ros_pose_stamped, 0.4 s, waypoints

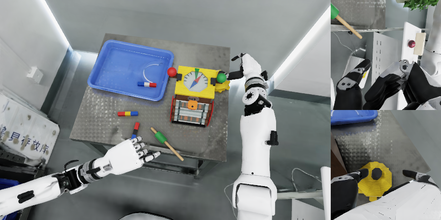R 744 -183 117, 42 60 -68, 90 -39 20, 57, tips -5 94 216, -4 170 207, -15 117 145, -33 120 143, -51 125 142. L 349 16 162, 11 -84 -53, 5 -53 84, 44, tips 86 93 178, 88 166 183, 74 120 126, 90 120 117, 107 125 111. Camera 220 -48 799, 40 9 -91, 21 -98 0
right_pose: {position: {x: 0.7444, y: -0.1833, z: 0.1169}, orientation: {x: -0.746, y: -0.533, z: -0.374, w: 0.135}}
right_gripper: {position: 0.0575}
right_thumb: {thumb_x: -0.0049, thumb_y: 0.0937, thumb_z: 0.2160}
right_index: {index_x: -0.0041, index_y: 0.1698, index_z: 0.2066}
right_middle: {middle_x: -0.0154, middle_y: 0.1168, middle_z: 0.1453}
right_ring: {ring_x: -0.0331, ring_y: 0.1200, ring_z: 0.1432}
right_little: {little_x: -0.0507, little_y: 0.1247, little_z: 0.1425}
left_pose: {position: {x: 0.3489, y: 0.0156, z: 0.1623}, orientation: {x: 0.875, y: 0.048, z: 0.039, w: 0.481}}
left_gripper: {position: 0.0443}
left_thumb: {thumb_x: 0.0864, thumb_y: 0.0929, thumb_z: 0.1776}
left_index: {index_x: 0.0884, index_y: 0.1659, index_z: 0.1830}
left_middle: {middle_x: 0.0742, middle_y: 0.1199, middle_z: 0.1260}
left_ring: {ring_x: 0.0897, ring_y: 0.1205, ring_z: 0.1171}
left_little: {little_x: 0.1073, little_y: 0.1246, little_z: 0.1107}

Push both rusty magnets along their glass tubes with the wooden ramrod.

right_pose: {position: {x: 0.7557, y: -0.1960, z: 0.2171}, orientation: {x: -0.738, y: -0.569, z: -0.352, w: 0.084}}
right_gripper: {position: 0.0952}
right_thumb: {thumb_x: -0.0045, thumb_y: 0.0765, thumb_z: 0.2164}
right_index: {index_x: -0.0027, index_y: 0.1821, index_z: 0.2060}
left_pose: {position: {x: 0.3487, y: 0.0153, z: 0.1624}, orientation: {x: 0.875, y: 0.048, z: 0.039, w: 0.481}}
left_gripper: {position: 0.0469}
left_index: {index_x: 0.0884, index_y: 0.1658, index_z: 0.1830}
